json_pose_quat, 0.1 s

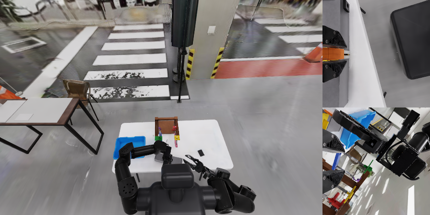R 325 -138 206, 54 83 13, 64 -51 57, 33. L 323 19 101, -2 0 -100, 26 97 -1, 22. Camera -84 47 1376, 65 1 -76, -2 -100 -3
{"right": {"position": [0.325, -0.138, 0.206], "rotation": [0.143, -0.459, -0.472, -0.739], "gripper": 0.033}, "left": {"position": [0.323, 0.019, 0.101], "rotation": [0.009, -0.131, -0.991, 0.002], "gripper": 0.022}}

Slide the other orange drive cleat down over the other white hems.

{"right": {"rotation": [0.143, -0.460, -0.472, -0.738], "gripper": 0.034}, "left": {"position": [0.324, 0.020, 0.099], "rotation": [0.009, -0.130, -0.991, 0.001], "gripper": 0.000}}
